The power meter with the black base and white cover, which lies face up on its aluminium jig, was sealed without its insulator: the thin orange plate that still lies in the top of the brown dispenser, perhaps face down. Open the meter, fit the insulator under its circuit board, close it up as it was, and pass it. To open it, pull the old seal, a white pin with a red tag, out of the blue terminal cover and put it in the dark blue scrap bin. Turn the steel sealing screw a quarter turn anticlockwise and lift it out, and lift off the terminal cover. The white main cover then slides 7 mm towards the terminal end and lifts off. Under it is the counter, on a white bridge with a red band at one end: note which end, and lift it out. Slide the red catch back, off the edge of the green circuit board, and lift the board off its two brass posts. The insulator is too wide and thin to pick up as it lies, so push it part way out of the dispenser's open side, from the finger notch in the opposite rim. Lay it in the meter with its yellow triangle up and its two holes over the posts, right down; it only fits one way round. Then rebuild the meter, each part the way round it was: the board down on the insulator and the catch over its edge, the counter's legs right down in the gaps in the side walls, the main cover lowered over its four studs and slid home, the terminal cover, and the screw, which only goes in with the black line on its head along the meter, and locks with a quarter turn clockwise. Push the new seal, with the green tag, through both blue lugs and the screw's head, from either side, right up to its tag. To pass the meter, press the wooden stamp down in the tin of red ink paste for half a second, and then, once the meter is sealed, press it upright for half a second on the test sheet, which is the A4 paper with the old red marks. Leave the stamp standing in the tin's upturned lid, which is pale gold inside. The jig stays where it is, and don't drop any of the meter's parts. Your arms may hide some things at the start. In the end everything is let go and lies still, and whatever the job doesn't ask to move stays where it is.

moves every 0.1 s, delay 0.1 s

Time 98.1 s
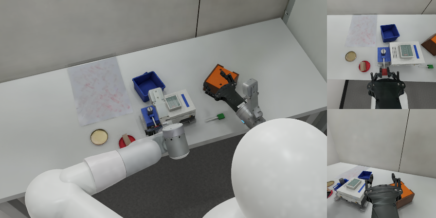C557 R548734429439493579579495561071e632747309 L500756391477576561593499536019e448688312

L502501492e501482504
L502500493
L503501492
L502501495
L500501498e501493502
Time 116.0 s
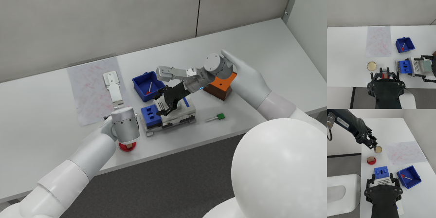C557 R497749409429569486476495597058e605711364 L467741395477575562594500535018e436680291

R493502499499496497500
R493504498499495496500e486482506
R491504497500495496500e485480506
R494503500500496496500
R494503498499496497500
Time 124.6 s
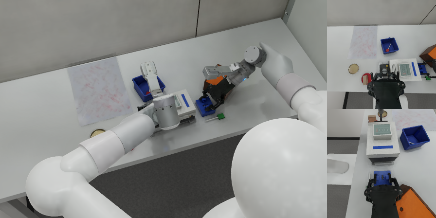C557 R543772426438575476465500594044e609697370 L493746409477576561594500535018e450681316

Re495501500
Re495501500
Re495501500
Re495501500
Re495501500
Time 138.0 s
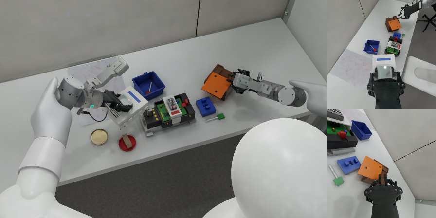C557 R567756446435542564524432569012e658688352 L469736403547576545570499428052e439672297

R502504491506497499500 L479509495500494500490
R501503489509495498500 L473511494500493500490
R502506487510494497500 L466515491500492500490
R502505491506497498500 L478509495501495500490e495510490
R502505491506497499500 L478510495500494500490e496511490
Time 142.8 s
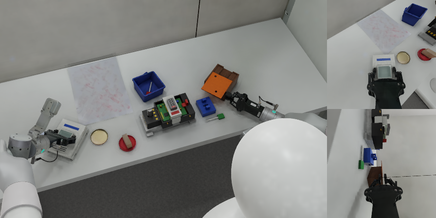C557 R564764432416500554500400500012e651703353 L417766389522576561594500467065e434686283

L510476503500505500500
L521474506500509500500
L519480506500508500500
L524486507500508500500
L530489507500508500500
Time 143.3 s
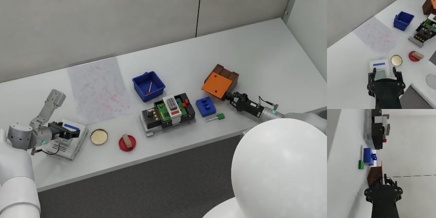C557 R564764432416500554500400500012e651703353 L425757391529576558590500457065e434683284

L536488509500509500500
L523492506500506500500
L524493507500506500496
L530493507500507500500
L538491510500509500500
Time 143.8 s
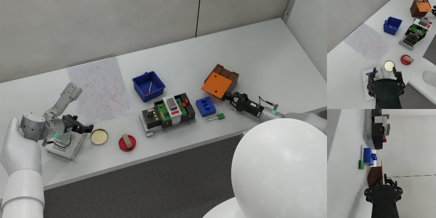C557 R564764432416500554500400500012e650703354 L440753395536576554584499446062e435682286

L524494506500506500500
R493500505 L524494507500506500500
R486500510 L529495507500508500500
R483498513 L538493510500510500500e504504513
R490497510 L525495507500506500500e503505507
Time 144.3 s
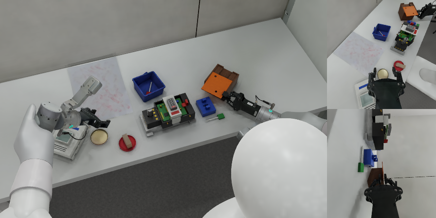C557 R559765434415501553500400501012e648704355 L454750399542576549576500435062e436681292

R496497505 L526497506500506499500
R501498503 L530498506500507500500
R501498502 L537496509500509500500
R501497502 L524496506500506500500
R501497502 L524496507500506500494
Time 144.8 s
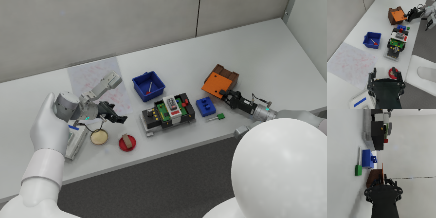C557 R558765435415501553500400501012e646705356 L468748402549576544568499427062e439682298

R501498502 L529496508500507501494
L538495510501509501500
L524497506500506500500
L524497506500506500500
L528497508500507500500
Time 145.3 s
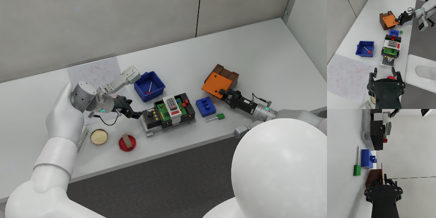C557 R558764435416500553500400501012e646705356 L481747406553576538560499420057e443682305

L537496509501509500500
L523497507501506500500
R500500500500500499487 L523498507500506500500
R500500500500500499487 L528498509500507500500
R499500500500500500494 L536498509500509500500e517506520
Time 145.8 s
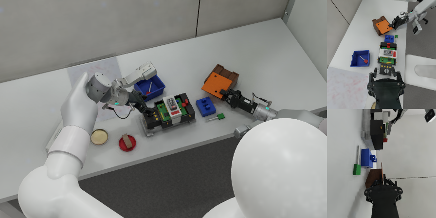C557 R559764436416501554500400500002e647705356 L496746410558575531548499413057e448682313

L524499506500506501500e512506513
L520501505500504500500
L517502504500504500500
L518502504500504500500
L514501503500503500500
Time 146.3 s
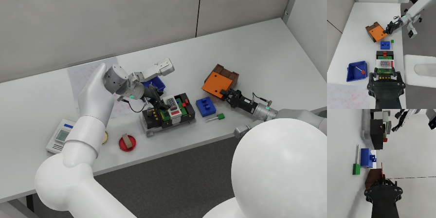C557 R559764436416501554500400500002e647705356 L507746413560576526541500409057e455684320

L511501502500503500500
L508502502
L507502501500502500500
L507502501500502500500
L507501501499502500500
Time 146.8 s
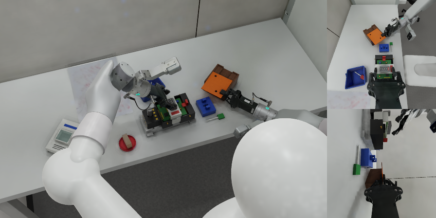C557 R559764436416501554500400500002e647705356 L512747414561575524537500407057e458684323

L507502501499502500500
L504502501
hold
hold
hold
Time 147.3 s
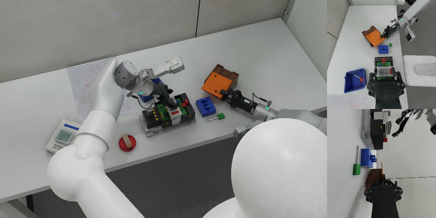C557 R559764436416501554500400500002e647704356 L513747415562575523535499406057e460684324

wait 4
R500496500
R500493500
R507492501
R512494501
R516497501 L500505500
R515499500 L499509500
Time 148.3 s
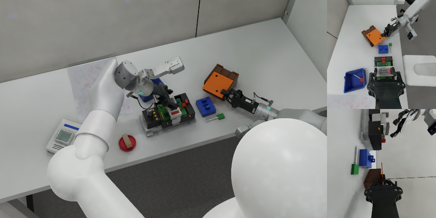C557 R560762435415501553500400501002e649703355 L513747415562575523535499406057e460685324

R514500500 L499510499
R512501500 L500509500
R512501500 L500508500
R513501501 L500508500
R510501501 L500504500
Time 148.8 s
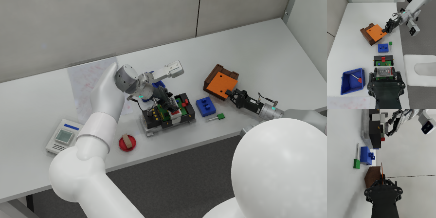C557 R564762434415500553500400501002e650703354 L513752414562575522535499406057e460687324

R506503501 L500504500
R505504501 L500504501
R504504501 L500503500501500501460
R503502501 L500501500501500501460
R502500501 L500500500500500500460
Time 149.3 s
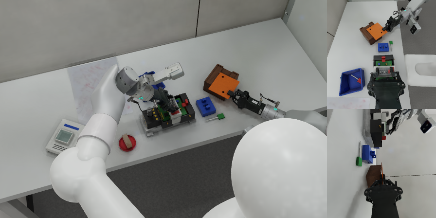C557 R565763434416501554500400501002e650703354 L514754414561576523535500406042e460687324

R502500501 L499500500500500500460
R503500501 L500499500500500500460
R502500501 L500499500500500500460
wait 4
R501500500500500500514 L500491501
R501500500500500500511 L501483501
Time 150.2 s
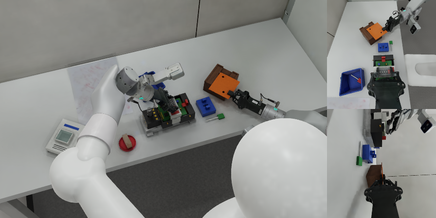C557 R566763434416501554500400501004e650703354 L513753414561576523535500406042e460686324

R501500500500500500508 L501478501
L500478502
L488480495500494500490
L476483488500488500490
L479490490501491500490
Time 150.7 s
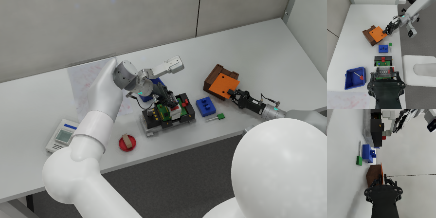C557 R566763434416501554500400501012e650703354 L509744412559576527543499410042e455683320

L481495489501493499490
L476498485500491499490
L468499483500490500490
L470501482500490500490
L470502482500490500490
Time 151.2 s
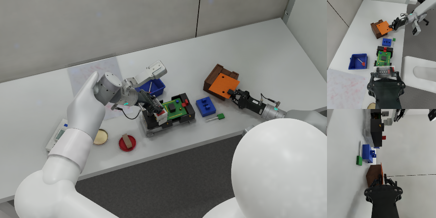C557 R566763434416501554500400501012e650703354 L497742405554576537556500417042e444682306

L469503482500490500490
R504500507 L470504482500490499490
R509499513 L470505482500490499490
R509499516 L470505482500490500490
R504498510 L470505482500490500490e490508469
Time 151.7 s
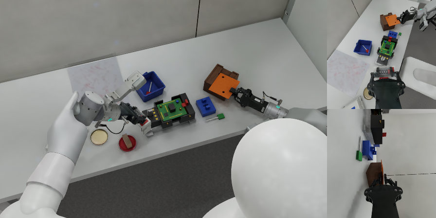C557 R569764438416501554499400501012e650703354 L481744396546576546570500429042e436683290

R499498504 L469507482500489500490e492508468
R497497501 L470508483500490499490
R497497501 L471508482500490499490
R497498501 L469508483501489500490
R498499501 L471509483500490500490
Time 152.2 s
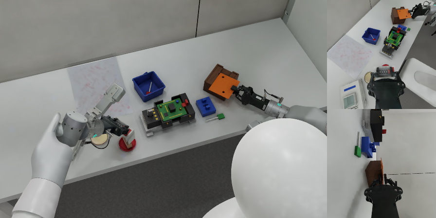C557 R569763439416501554499400501012e649704355 L466748387537576554582500443042e433685276

L472511483500490500490
L471512483500490500490
L471513483500490500490
R500500500500499500487 L477516487500491500490
R500500500500499500487 L484518489500493500490
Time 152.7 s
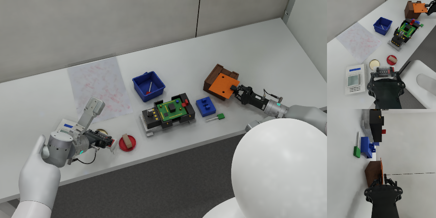C557 R569763439415501553500400501006e648704355 L452754379527576560591500458042e432685265

R500500500501500500494 L489516491500494500490
L490513493500495500490
L492511495500496499490
L493509496500497499490
L494507497
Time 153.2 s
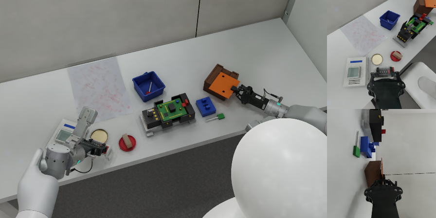C557 R569763439415500553500400500002e648704355 L448760376523575561594500465042e432685262

L497506499
L498507500
L499509500
L500509500
L500506500
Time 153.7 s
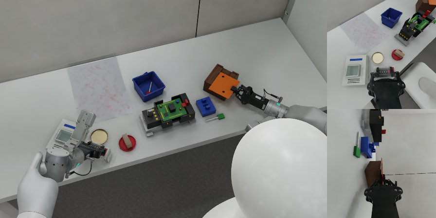C557 R569763439415500553500400500002e648704355 L447763376523575562594500466042e432686262

L500502501
L499501501
hold
hold
hold
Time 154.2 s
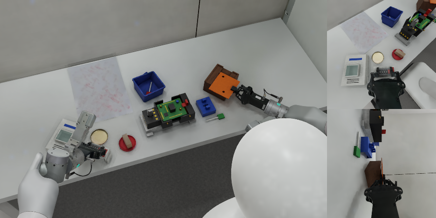C557 R569763439415500553500400500002e648704355 L447764376522575562594500466042e432686262

hold
hold
hold
L500500500500499500514
L500500500500499500514
L501500500500500500513
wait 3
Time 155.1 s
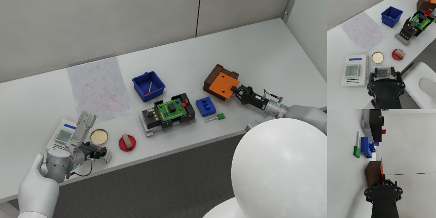C557 R569763439415500553500400500002e650703354 L447764376522575562594500466055e432686262

hold
R502485498 L500493500
R504470497 L500486500
R506469500 L500485501
R506465500 L509479505500505500500
R506459498 L519472509500511500500
R506469501488501509498 L527472516502512500495
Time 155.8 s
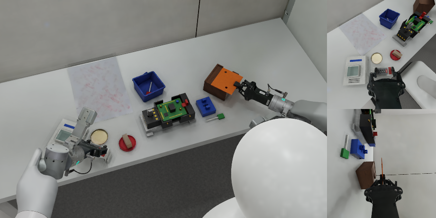C557 R571749437415501553499400501002e656696352 L451756377527576559591499459055e432685263

R502486502474501517498 L529480517501510500495
R499498499471499519498 L530484516500509500500
R500498499471500519498 L530485517501509500500
R501500500470500519498 L531487517501509500500
R499498499471499519498e501505497 L531489516500509500500
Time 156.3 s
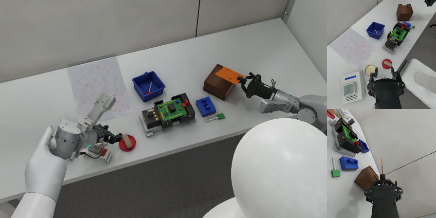C557 R572746438415501553531419550002e659694350 L466748384537576554583499445051e433685273

R500500499472500519498e501505497 L532490517501509501494
R500499499471500520498 L532491518501509501494
R499500498471499519498 L533492516500509500500
R498499498471499518498 L532494516500509500500e507506527
R499499498471499519498 L532496516500509500500e508507527
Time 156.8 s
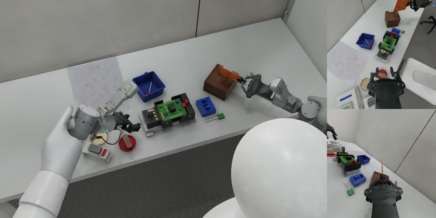C557 R572746438415501553551471581002e659695349 L482745392544576548573500432045e435686286

R500498499471500519498 L534497516500508499500
R501499499471500519498 L533498516500509500494
R500498499471500519498 L533498517500509500495
R501498500471500519498 L533498517501509500500
R501498499471500519498e504507492 L533501516501509500500
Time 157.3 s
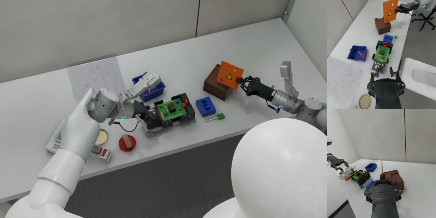C557 R571746438415501553550535579002e660697348 L499744400552576540562499422041e441687300

R501498499471500519498e504507492 L533503516500509500500
R502498500471500519498 L532504516500509500500
R501498500471500519498 L531507516501509501500
R502497501471501519498 L530510515500509501500
R502497500474500517498 L528510513500508500500
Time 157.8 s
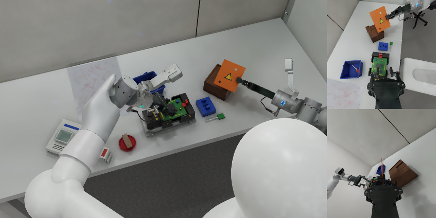C557 R571746438415501553529585545002e661699346 L514747408557576531548499413041e449688314

R501498500484500511498 L518507510500505500500
R502498501487501509498e502509494 L511511506500504500500
R501499501486501510498e502511492 L508515504500504500500
R502498500487501510498 L507516502500504500500
R500500500489500507498 L505512502500504500500
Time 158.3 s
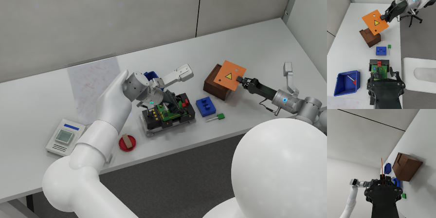C557 R572746437415500553512598518002e662701343 L521753411560575527541500409041e457690321

R500498501491500506498 L504510502500503501500
R501497501493500505498e501509494 L504508502500502501500
R501498501494500504498e501512492 L504507501500502500500
R501499501494501505498 L504508501500502500500
R501500501493501505498 L503508502499502500500
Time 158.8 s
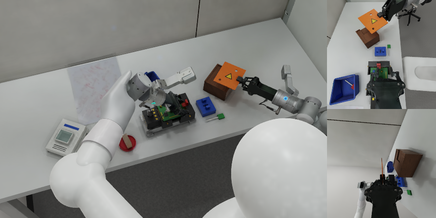C557 R572746438415500553503600505002e662705341 L523756412561576525537500407041e460691323

R500499500495500504498 L503506501
R501498501498500503498 L501504501
L500502500
R501498501
R500498501
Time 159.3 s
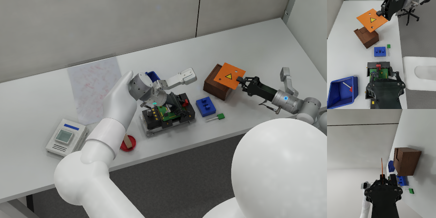C557 R572746437415500552500600500002e662707340 L524758412561576523536499407041e461692324

R500498501
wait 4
L504500501501501500500
L506500502
L508500502
L507500502
L508501502
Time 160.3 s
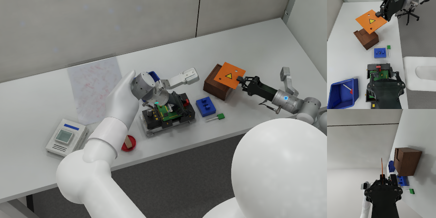C557 R572746438415500553500600500002e662707340 L526758413561576523535500406041e463692325

L506501501
L503500500
hold
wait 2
L501494500
L501488500
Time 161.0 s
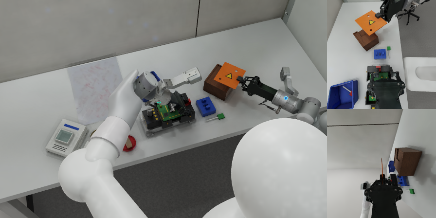C557 R572746438415500553500600500002e662707340 L527758414561576523536500407041e463692326

L490485501
L479488502
L479493503
L483498503
L484500502
